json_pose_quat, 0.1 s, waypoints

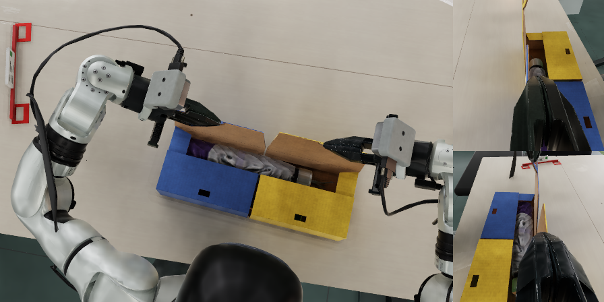R 286 -63 195, -7 93 -35, 100 8 1, 0. L 267 112 190, 7 -93 -35, -100 -7 0, 0. Camera 77 26 922, 21 7 -98, 33 -95 0
{"right": {"position": [0.286, -0.063, 0.195], "rotation": [0.415, -0.555, -0.608, -0.388], "gripper": 0.000}, "left": {"position": [0.267, 0.112, 0.190], "rotation": [0.388, 0.601, -0.560, 0.419], "gripper": 0.000}}

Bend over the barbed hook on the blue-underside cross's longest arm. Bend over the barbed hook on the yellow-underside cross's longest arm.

{"right": {"position": [0.279, -0.063, 0.182], "rotation": [0.421, -0.555, -0.603, -0.390]}, "left": {"position": [0.261, 0.111, 0.177], "rotation": [0.393, 0.600, -0.555, 0.421]}}
